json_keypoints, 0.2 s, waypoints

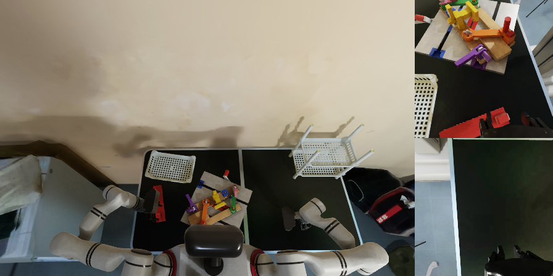R 203 -438 122, 3 -18 -98, 100 2 2, 23. L 242 266 151, 1 -33 -94, -99 12 -5, 59. Camera -12 21 1329, 50 0 -87, 0 -100 0
{"right": {"points": [199.8, -416.3, 239.8, 181.4, -438.1, 121.3, 224.9, -437.1, 122.3]}, "left": {"points": [240.8, 305.7, 264.6, 202.9, 271.0, 149.2, 281.1, 261.1, 153.5]}}

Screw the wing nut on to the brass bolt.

{"right": {"points": [187.1, -449.2, 237.2, 165.4, -473.9, 119.1, 215.6, -472.7, 120.3]}, "left": {"points": [241.0, 305.7, 264.6, 203.1, 271.0, 149.2, 280.9, 261.1, 153.4]}}
